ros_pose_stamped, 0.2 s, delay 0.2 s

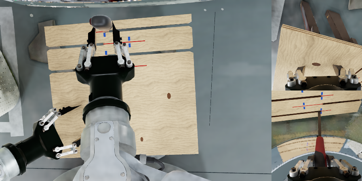R 566 -33 379, 73 13 -68, -3 99 16, 29. L 364 63 222, 26 -60 -76, 92 40 1, 66. Camera 529 -159 954, -13 13 -98, -4 -99 -12
right_pose: {position: {x: 0.5665, y: -0.0331, z: 0.3791}, orientation: {x: 0.018, y: 0.915, z: 0.079, w: 0.395}}
right_gripper: {position: 0.0294}
left_pose: {position: {x: 0.3643, y: 0.0628, z: 0.2215}, orientation: {x: 0.516, y: 0.783, z: -0.189, w: 0.292}}
left_gripper: {position: 0.0659}

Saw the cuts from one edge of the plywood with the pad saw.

right_pose: {position: {x: 0.5645, y: -0.0244, z: 0.3220}, orientation: {x: 0.016, y: 0.916, z: 0.077, w: 0.393}}
right_gripper: {position: 0.0000}
left_pose: {position: {x: 0.3570, y: 0.0726, z: 0.2070}, orientation: {x: 0.518, y: 0.790, z: -0.182, w: 0.274}}
left_gripper: {position: 0.0651}
